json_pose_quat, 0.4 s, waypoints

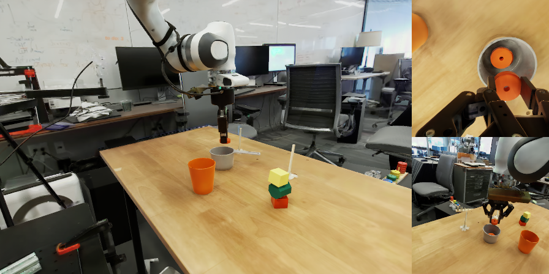R 622 233 107, 0 -1 -100, 64 77 -1, 36. Camera 198 -342 337, 50 81 -30, 84 -54 -5
{"arm": {"position": [0.622, 0.233, 0.107], "rotation": [0.000, 0.341, 0.940, -0.007], "gripper": 0.036}}

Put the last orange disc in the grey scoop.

{"arm": {"position": [0.619, 0.242, 0.088], "rotation": [-0.003, 0.345, 0.939, -0.002], "gripper": 0.000}}
